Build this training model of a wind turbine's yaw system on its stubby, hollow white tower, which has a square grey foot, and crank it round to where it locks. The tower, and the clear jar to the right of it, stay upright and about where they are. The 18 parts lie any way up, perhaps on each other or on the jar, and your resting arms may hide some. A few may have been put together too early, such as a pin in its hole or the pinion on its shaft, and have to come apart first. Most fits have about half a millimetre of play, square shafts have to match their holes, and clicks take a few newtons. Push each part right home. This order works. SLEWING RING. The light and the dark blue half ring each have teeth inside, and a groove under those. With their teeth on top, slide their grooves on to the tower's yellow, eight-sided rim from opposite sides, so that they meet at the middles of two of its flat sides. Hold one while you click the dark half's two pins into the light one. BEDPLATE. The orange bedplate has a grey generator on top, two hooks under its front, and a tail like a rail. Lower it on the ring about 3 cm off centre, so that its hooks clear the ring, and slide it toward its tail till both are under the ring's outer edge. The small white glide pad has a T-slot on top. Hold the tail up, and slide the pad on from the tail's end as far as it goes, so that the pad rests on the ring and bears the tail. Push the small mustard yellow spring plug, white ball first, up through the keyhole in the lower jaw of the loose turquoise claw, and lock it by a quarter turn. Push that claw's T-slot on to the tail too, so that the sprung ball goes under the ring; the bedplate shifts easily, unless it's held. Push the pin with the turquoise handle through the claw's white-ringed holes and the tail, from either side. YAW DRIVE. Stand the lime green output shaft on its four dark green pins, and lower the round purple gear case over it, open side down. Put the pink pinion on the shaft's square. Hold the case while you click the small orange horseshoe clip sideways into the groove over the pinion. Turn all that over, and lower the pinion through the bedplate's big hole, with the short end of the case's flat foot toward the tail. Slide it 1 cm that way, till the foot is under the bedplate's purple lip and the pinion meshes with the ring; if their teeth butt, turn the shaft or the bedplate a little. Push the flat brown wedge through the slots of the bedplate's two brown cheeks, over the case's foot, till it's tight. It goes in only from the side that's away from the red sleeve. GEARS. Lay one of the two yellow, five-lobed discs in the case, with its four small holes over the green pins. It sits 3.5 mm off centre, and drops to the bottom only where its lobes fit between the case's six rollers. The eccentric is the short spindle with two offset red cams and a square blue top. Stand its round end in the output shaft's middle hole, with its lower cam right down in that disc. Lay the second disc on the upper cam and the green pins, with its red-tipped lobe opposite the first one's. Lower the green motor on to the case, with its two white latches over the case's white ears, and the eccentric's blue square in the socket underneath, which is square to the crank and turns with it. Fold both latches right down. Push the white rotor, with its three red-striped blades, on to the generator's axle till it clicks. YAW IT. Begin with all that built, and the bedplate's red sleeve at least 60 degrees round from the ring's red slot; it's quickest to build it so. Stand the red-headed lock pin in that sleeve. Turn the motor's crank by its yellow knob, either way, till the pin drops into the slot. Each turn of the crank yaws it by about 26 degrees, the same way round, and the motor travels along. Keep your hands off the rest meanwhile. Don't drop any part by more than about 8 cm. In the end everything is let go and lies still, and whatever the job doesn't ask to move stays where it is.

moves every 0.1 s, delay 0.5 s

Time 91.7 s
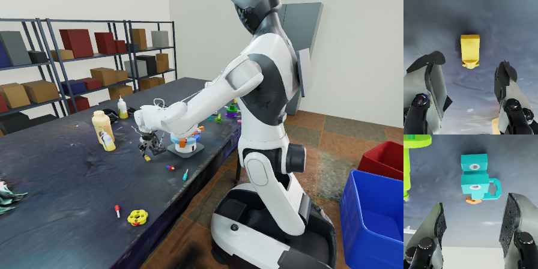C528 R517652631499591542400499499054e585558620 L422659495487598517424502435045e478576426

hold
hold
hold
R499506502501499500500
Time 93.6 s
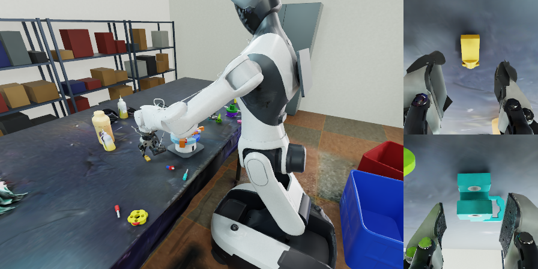C528 R516662635499590543400500498054e575553618 L422659495487598517424502435045e478576426

R499499501500500501468
R499499500500500501468
R500500501500500500468
hold
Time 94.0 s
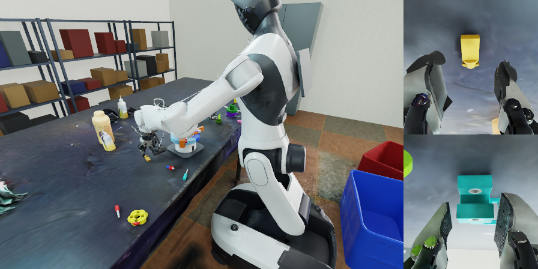C528 R516663636499590543400501497038e573552617 L422659495487598517424502435045e478576426

hold
hold
hold
R500496499
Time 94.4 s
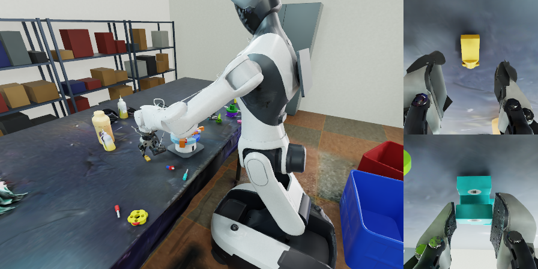C528 R516663636499590543400500497034e572552617 L422659495487598517424502435045e478576426

R500492499
R500485501
R500479501e501480501
R499476497493502503490e509474504
R499475494486502505490
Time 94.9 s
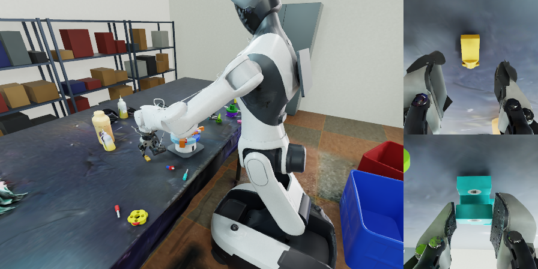C528 R516663636499590543400500497034e573551617 L422659495487598517424502435045e478576426

R501477492483503506490
R502480487483503506490
R501484482483503506490e519484504
R502486480482504506490e516484502
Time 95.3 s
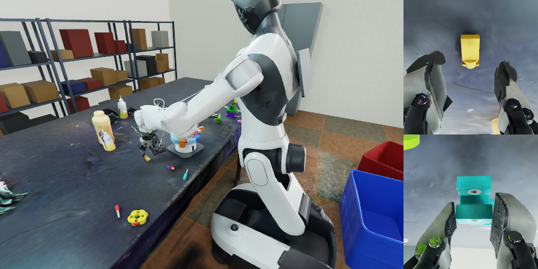C528 R516658636500591542400501497034e573548618 L422659495487598517424502435045e478576426

R503488480482503505490
R503490480483503504490
R504492479483503504490
R503493478482504504490
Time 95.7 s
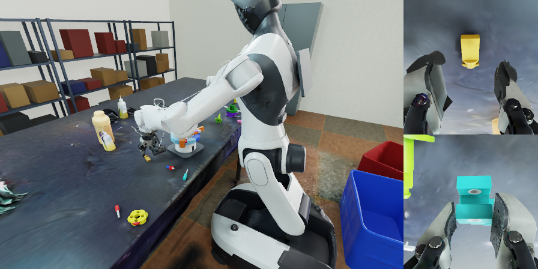C528 R517650629493598517400493502034e583540621 L422659495487598517424502435045e478576426

R503495478482504503490e505497500
R503497478482503503490e501497500
R504498479482502502490
R504499478482503502490
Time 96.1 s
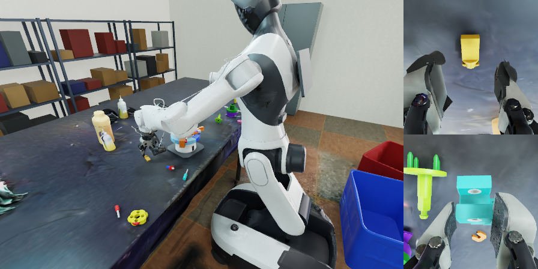C528 R518646620487599492401487508034e589537621 L422659495487598517424502435045e478576426

R505503478482503502490
R505504477482503502490
R505506478482502501490e490510500
R504507477481502500490e486512499
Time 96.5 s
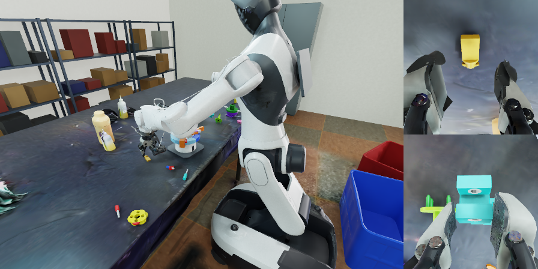C528 R519643609481592466402486516034e592537622 L422659495487598517424502435045e478576426

R504507488489501499490
R503509490491501500490
R502509488489501501490
R503511487489500500490
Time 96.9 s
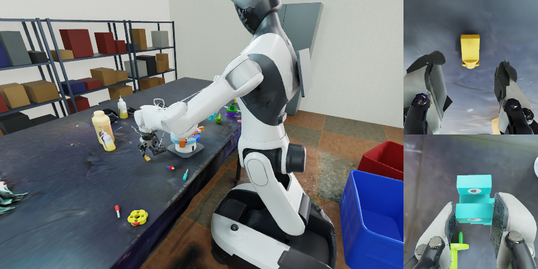C528 R520643600477579444403488523034e593541622 L422659495487598517424502435045e478576426

R502508493494500499490
R501507496495500499490
R500506497494500500490
R501509497494500500490e486510496
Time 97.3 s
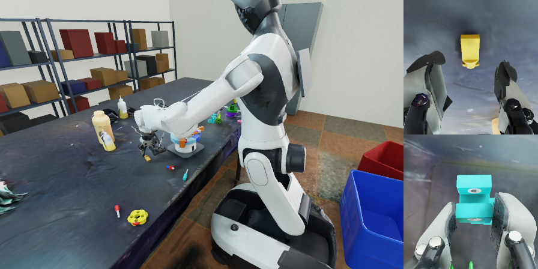C528 R521645594475567430404492526034e589545622 L422659495487598517424502435045e478576426

R501509497494501500490e486510496
R502509497494500499490
R502509497494500499490
R501507498497500500490
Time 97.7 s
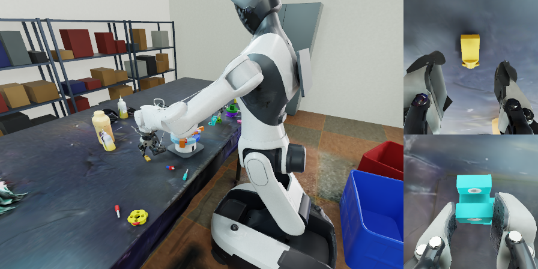C528 R522648591475560424404495527034e585550621 L422659495487598517424502435045e478576426

R501504499
hold
hold
hold
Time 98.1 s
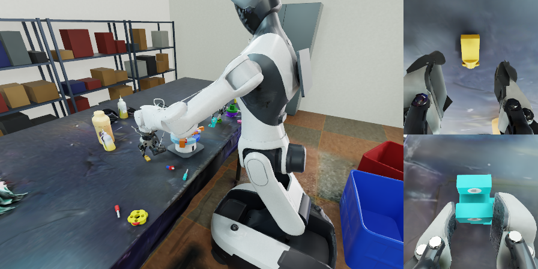C528 R522650589475552419404497528034e581554620 L422659495487598517424502435045e478576426

R499505499
R500509499499500499490
R500509499
R500508499
R500506499
R499506499499499500490
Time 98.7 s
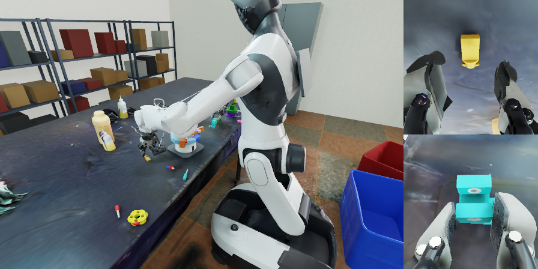C528 R522652589475551418404498528034e580557619 L422659495487598517424502435045e478576426

R499506499
R500506499
R500504500
hold
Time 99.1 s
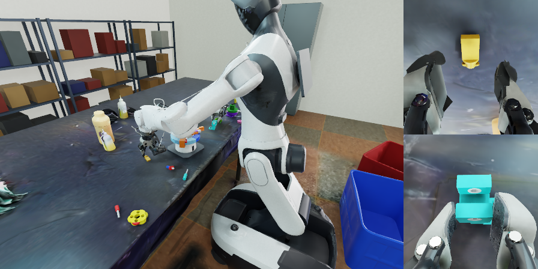C528 R522655589475551418404499528034e578559618 L422659495487598517424502435045e478576426

hold
hold
hold
R501501499500500499514
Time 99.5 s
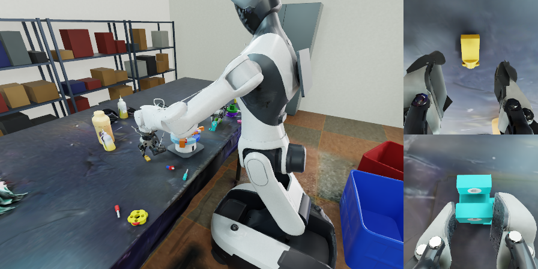C528 R522657589476550417404499527034e577562617 L422659495487598517424502435045e478576426

R501500499500500499514
R500500500500500500512
hold
hold
hold
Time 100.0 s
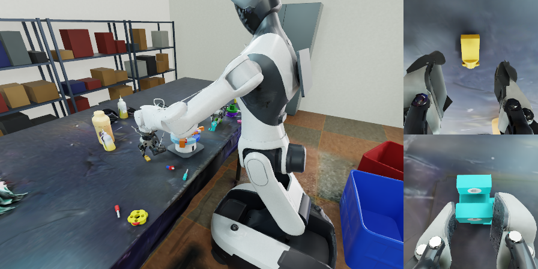C528 R522657589476550417404499527034e576562617 L422659495487598517424502435045e478576426

hold
R502496505
R503493511
R504492516
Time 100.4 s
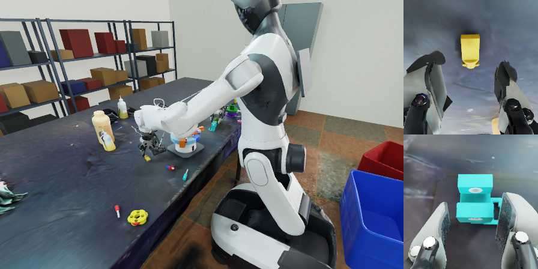C528 R522657589476550417404499527046e576562617 L422659495487598517424502435045e478576426

R503493515
R503494513
R502495511
R502496510
R502496508
R502496508
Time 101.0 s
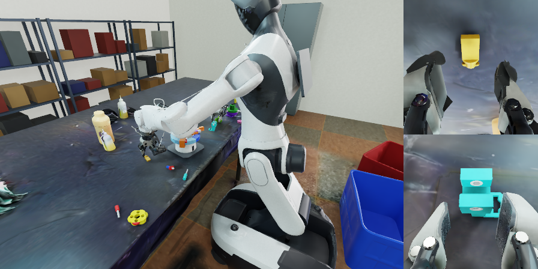C528 R523655592476550417404499527046e577561617 L422659495487598517424502435045e478576426

R502496509
R502497507
R501498505
R500499502
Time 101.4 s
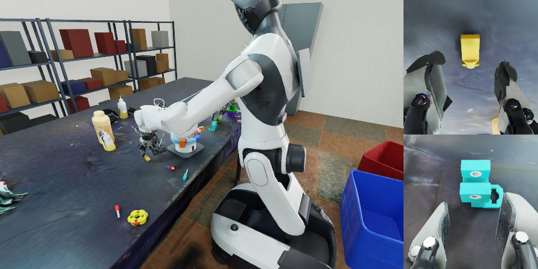C528 R524653595476550417404499527046e577560617 L422659495487598517424502435045e478576426

hold
hold
hold
hold
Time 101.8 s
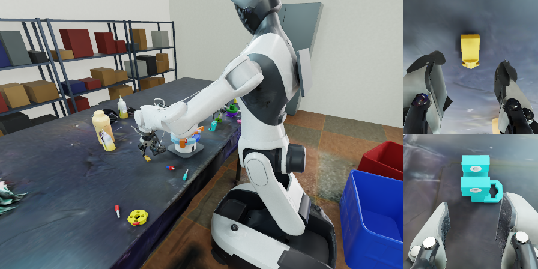C528 R525652598476550417404499527046e578560618 L422659495487598517424502435045e478576426

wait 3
R501498502503506495523 L504500495505500504500
R502496503506512490523 L509499489510500508500
R501492499506514490515 L510503485512500510500
R501491495506514491500 L507505491513501511500
R501492492506514491500 L506505494507501506500
R500492492506515491500e520474503 L504504494
R500494491505515492500e516476502
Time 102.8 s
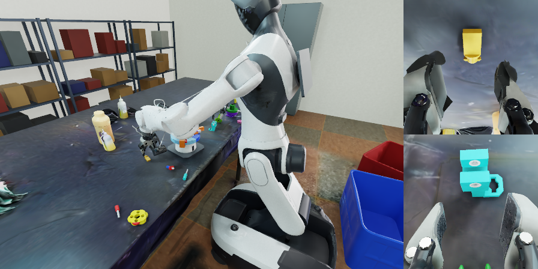C528 R525652599474555420406504533060e581557619 L422659495483596523424502435045e479576422

R502495493506515492500
R502496492506516492500
R500495491505517493500
R501495491504517494500
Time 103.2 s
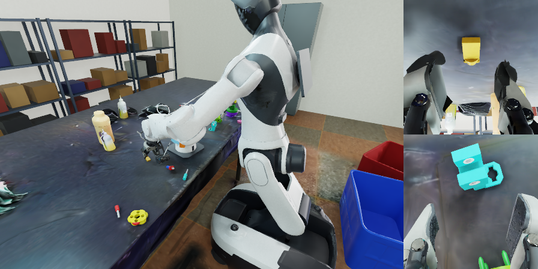C528 R526651598468565431415512551069e591548622 L424660492473589536423502436045e485574411

R501496492504517494500
R501497491505517494500
R500497491505517495500 Le503504500
R501497490504517496500e516505499 Le503504500
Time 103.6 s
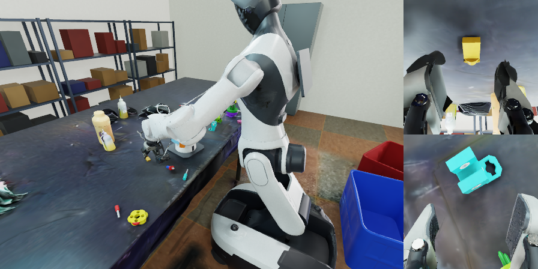C528 R526650595461576448434516573069e598539623 L424660492473589536423502436045e485574411

R501498490504518497500e514507500 L502501502
R500498489503518498500
R501499488503517497500
R501500489503518498500
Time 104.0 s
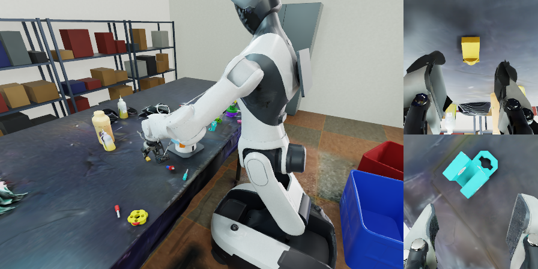C528 R526649593457583466456514589069e604537622 L424660491472589535423502436045e485575410

R501500488504518499500
R501502488504517500500
R500503488503517500500
R499505490503517500500e488522501
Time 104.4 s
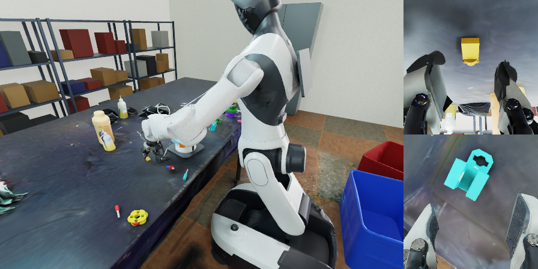C528 R525648591454587484482509598069e607538622 L424660492473589536423502436045e485575410

R498506491503517501500e487527500
R499505492501510501500
R501503493
R500501498
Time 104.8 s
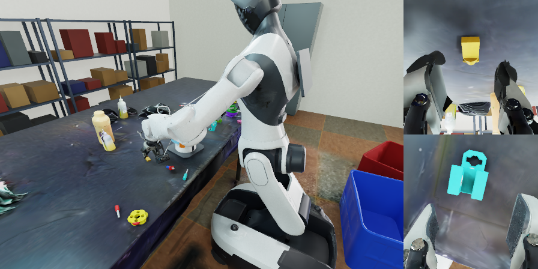C528 R525648589453588503510502599069e604541623 L424660492472589536423502436045e486575411

hold
hold
R497506500 L498506501
R494511501 L497511503
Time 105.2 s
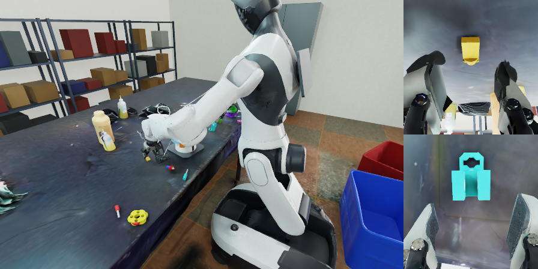C528 R524650587453587515529499596069e600548623 L424660492472589536423502436045e486575411

R493514502 L496514505
R493514502 L495513506
R494512501 L496512505
R495510501 L496509503
R496508501 L497508502
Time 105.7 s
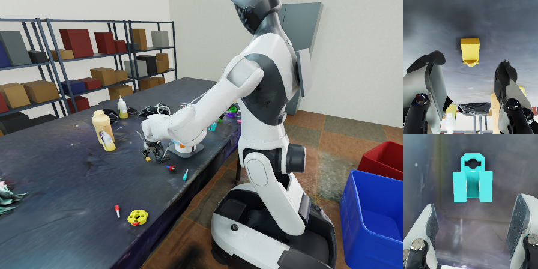C528 R523651587453587515529499596069e599549623 L424661492473589536423502436045e486576411

R497507501 L497506502
R497505500 L498505502
R497505500e491498499 L498504502
R497505500e490498499 L497505502
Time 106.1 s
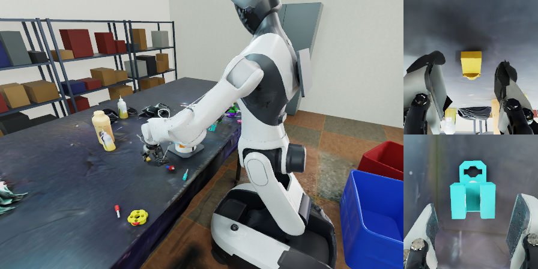C528 R521656587453587515529499596069e595552622 L423666494473589536423502436045e485579415

R498504501 L498504502
R498503502 L498502501
R499502501500500500460 L499501501500499501460
R500501500500500500460 L499500501500499501460
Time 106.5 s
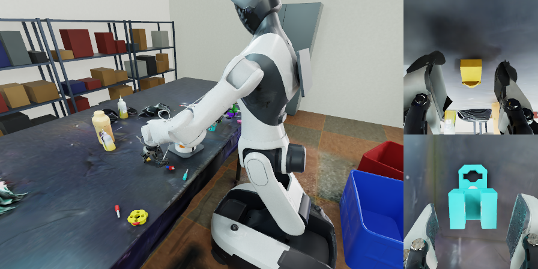C528 R520658588453587515529499596069e593553622 L422669495473589536423502436045e485581417

R500501499500500500460 L500500501500500500468
R500501499500500500460 L501500500500500500481
R500501499500500500460 L500500500500500500481
R501501500500500500460 L500500500500500500481
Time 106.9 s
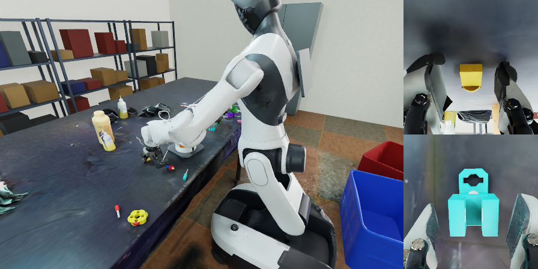C528 R519660588453587515529499596063e591553622 L421670495472589535423502436039e485581418

hold
hold
hold
hold
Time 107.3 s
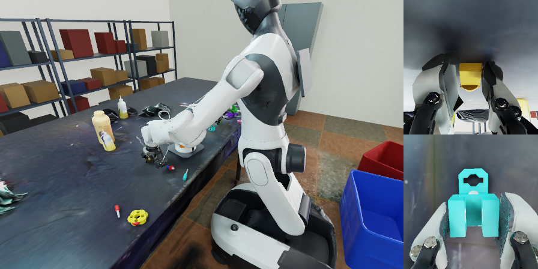C528 R519660588453587515529499596044e591553622 L421670495472589535424501436020e485581418

R501496500 L500496500
R501492500 L500492500
R499484501 L499484500
R497478502 L498478501
R487470490496500502490 L497464502503502508490
R477464478492499504490 L498454503505504515490
R470468473490499505490 L502457502505505516490
R472476475490499505490 L505464503504504514490
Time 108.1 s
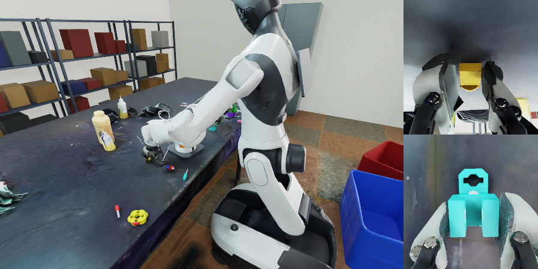C528 R519658587454588514528499596044e592552622 L422669495473590535423502436020e485580417

R476482477491499504490 L504469502503503512490
R477483478491499504490 L505468504503503512490
R476481477491499504490 L505467505503503513490e508492486
R477481479491499504490 L506468506503503512490e508493488
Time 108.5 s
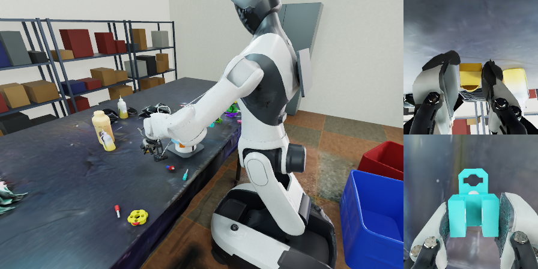C528 R516649583453588509528505596044e593548622 L420656496464585539422496437020e486576411

R474474476489499505490 L509464507503503514490
R471468474486499506490 L510457509503503518490
R470460475485498508490 L515455513503503519490
R472458479486498508490 L519458514503503518490
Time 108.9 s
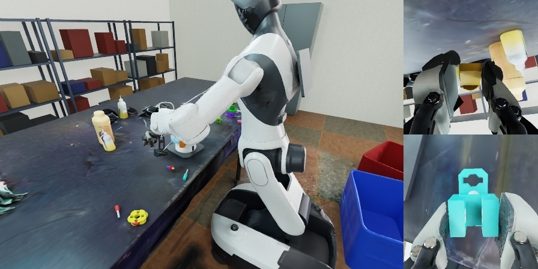C528 R505641572448585495526522594044e590547622 L422641497449573545421482441020e488569403

R474454485487498508490e506504501 L522460517502503518490
R475450489487498508490e509505501 L523462519502502518490
R479448495486499509490 L527465523503502518490
R482447499487499509490 L529467525503502518490
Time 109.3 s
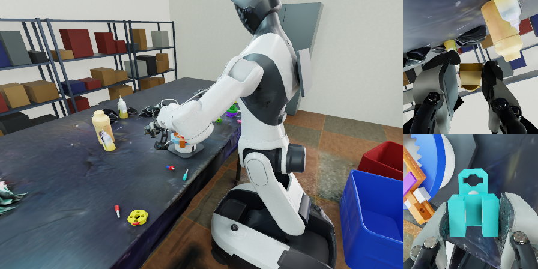C528 R495630561442579478522541589044e588548622 L425626500435558549426466443020e490566398

R487453506490500508490 L528475524502501515490e505530514
R490457509492500508490 L525480522502500513490e508534516
R493463509493500507490e514504501 L522485518502499511490
R495464511494500507490e515505501 L522488519501499511490
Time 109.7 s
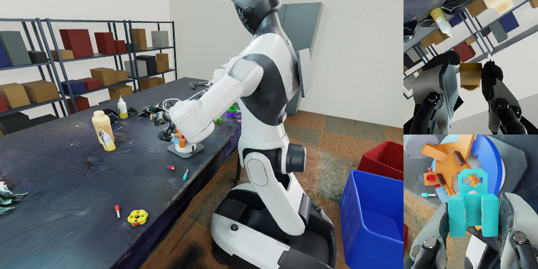C528 R486612554436566461514560579044e590548622 L432610506423537552436448444020e491566398

R497464513494500507490 L524489522501499511490
R498466515494500507490 L522491521501499511490e516534521
R499479510497500504490 L523492523501499512490e521536523
R499492505 L524496523501498512490
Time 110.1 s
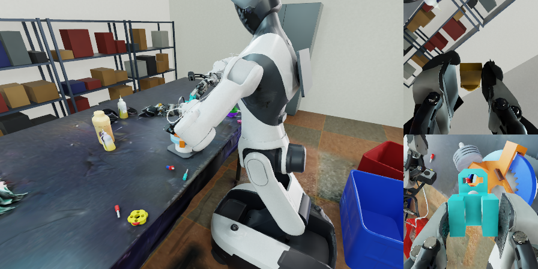C528 R482594555431553451506572569044e595547623 L442599514417517553450435443020e492577404

R499497501 L521498520501498510490
R499497501 L521500521501498511490
R499497501 L521500522501497512490
R499497501 L520503522500497510490e524522526
